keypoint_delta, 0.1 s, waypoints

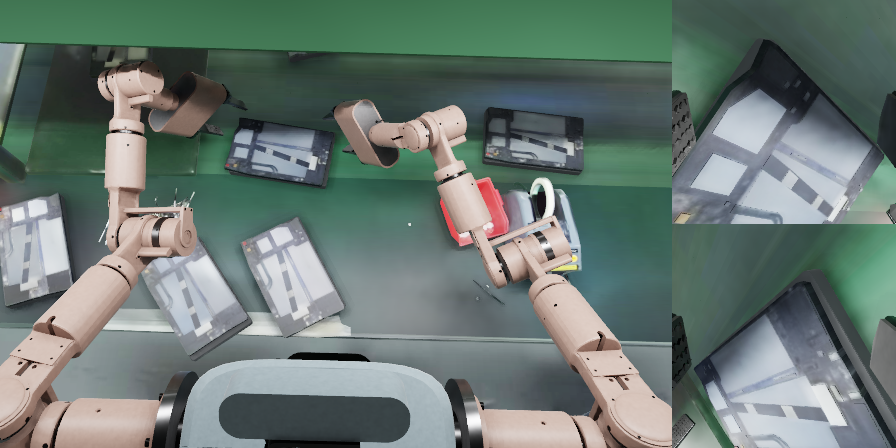R 19 1064 604, -41 78 47, 51 62 -60, 82. L -242 1067 643, 47 83 30, 70 -56 44, 82. Camera 1159, 1 94 33, 100 -1 0

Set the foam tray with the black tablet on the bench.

R483546497500501499500501500 L506543498503500495501500499
